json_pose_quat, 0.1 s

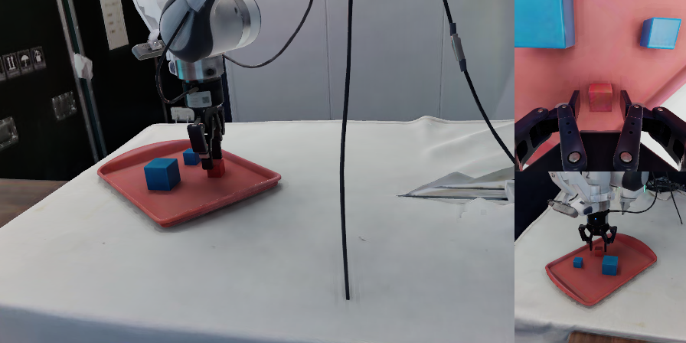R 616 -101 38, 0 1 -100, 1 -100 -1, 52. Camera 245 758 382, 29 -88 -38, -96 -27 -10
{"arm": {"position": [0.616, -0.101, 0.038], "rotation": [0.003, -1.000, -0.004, -0.002], "gripper": 0.052}}

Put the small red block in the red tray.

{"arm": {"position": [0.614, -0.102, 0.084], "rotation": [-0.001, -1.000, -0.004, -0.002], "gripper": 0.066}}
